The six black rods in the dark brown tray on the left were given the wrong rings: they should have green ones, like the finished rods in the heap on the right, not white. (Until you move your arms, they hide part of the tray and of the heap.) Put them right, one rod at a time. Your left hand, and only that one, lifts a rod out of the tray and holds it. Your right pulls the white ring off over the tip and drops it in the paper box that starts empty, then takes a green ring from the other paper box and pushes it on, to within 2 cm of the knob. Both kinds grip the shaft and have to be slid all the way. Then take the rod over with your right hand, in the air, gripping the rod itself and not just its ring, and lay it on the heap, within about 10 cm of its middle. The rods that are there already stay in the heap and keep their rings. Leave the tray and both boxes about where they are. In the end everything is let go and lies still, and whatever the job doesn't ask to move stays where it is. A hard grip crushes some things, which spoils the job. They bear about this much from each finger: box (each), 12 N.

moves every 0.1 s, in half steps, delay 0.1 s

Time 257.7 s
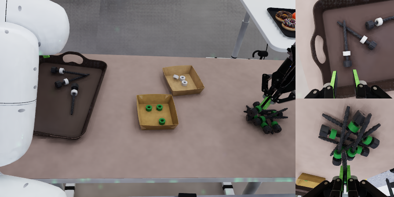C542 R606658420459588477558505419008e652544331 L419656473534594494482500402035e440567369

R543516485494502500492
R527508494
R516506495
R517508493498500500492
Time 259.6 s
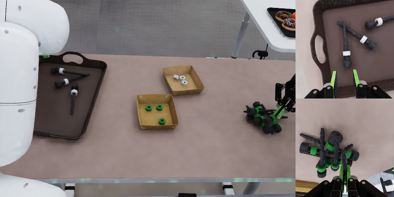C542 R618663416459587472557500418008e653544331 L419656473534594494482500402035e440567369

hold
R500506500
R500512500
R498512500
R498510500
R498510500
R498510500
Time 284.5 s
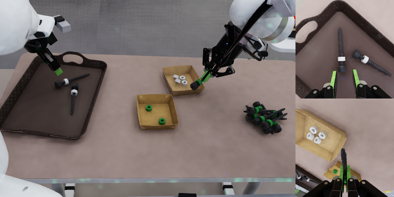C542 R560652444459591491566522428008e632549348 L432656449528594522565498424035e438544329

R565508483492502499492 L492504499
R568508481494502500492
R566506481492502499492
R564506481492502499492
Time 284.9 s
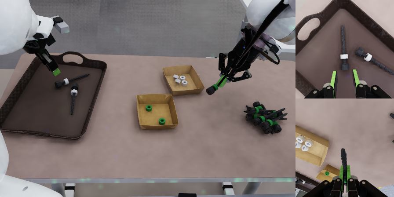C542 R574654440460590486564517425008e637547345 L430656449526594523565500424035e438544329

R565508483492502499492
R566508481492502499492
R564506481492502499492
R566506481492502499492
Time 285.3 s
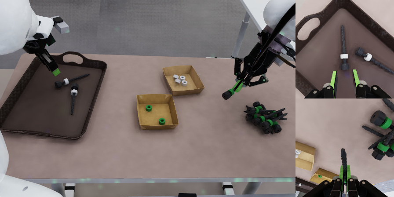C542 R587655436460589481563512423008e642546343 L430656449526594523565500424035e438544329

R566508481492502499492
R566508481492502499492
R563510483492502499492
R535506489
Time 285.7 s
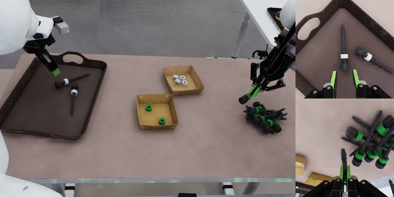C542 R601657432460588476561506421008e645546342 L430656449526594523565500424035e438544329

R531510490496500500492
R531512490496500498492
R541516489494502500492
R524508496
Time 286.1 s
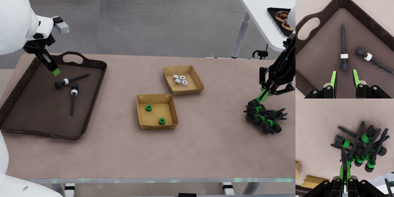C542 R608659430460588473560503420008e647546341 L430656449526594523565500424035e438544329

R514508497
R514510497498500500492
R518512495
R518510497
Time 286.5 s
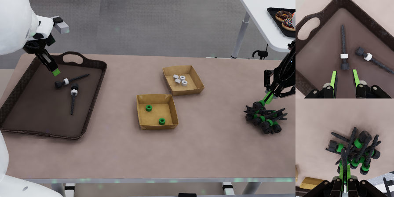C542 R612660429459587471560502420008e647546342 L430656449526594523565500424035e438544329

R514508499498500498492
R514508497
R514510497
R512508499498500500492
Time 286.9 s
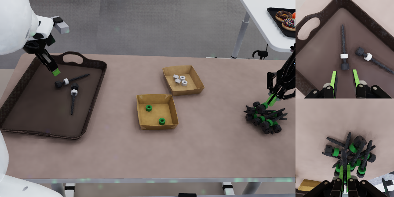C542 R615662428460587471560500420008e647546342 L430656449526594523565500424035e438544329

R508506499
R504502500
hold
hold
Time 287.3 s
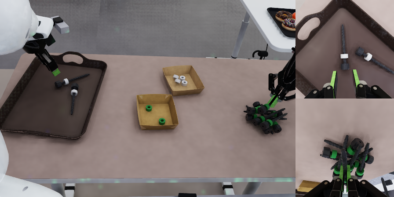C542 R616663428460587470560499420008e647546343 L430656449526594523565500424035e438544329

R500506502
R500512502
R500514502
R500516502
R500514502
R500514502
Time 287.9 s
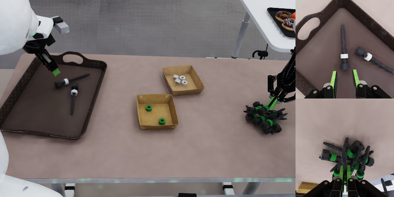C542 R616665428460587469560499420008e646546344 L430656449526594523565500424035e438544329

R500514502
R500516502
R500514502
R502518502
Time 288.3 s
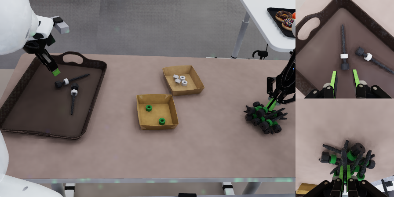C542 R616666428460586469560499420008e646546345 L430656449526594523565500424035e438544329

R500500500
R500500500
hold
hold
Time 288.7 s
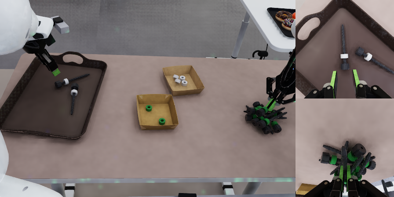C542 R616667428460586470560500420008e646547345 L430656449526594523565500424035e438544329

hold
hold
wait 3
R500500500500500500514 L502528502
R500500500500500500511 L506558504
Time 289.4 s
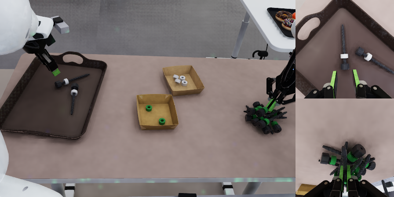C542 R616667428460587470560500420008e646547345 L430656449526594523565500424035e438544329

R500486500500500500511 L507574509500502500500
R500472500 L509564511
R492452499 L505540508
R486442499 L504528506
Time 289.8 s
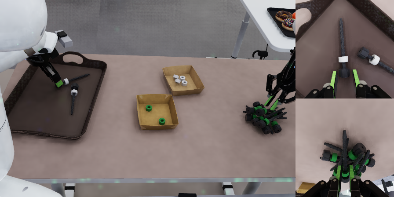C542 R616663428460587470560500420019e646546343 L431670449526594522564500423035e441546338

R466454503502496502515 L504516506
R450468504504494504515 L504510504
R435482505504496506513 L502506504500500498465
R433482509504496506500 L502504504500500498465
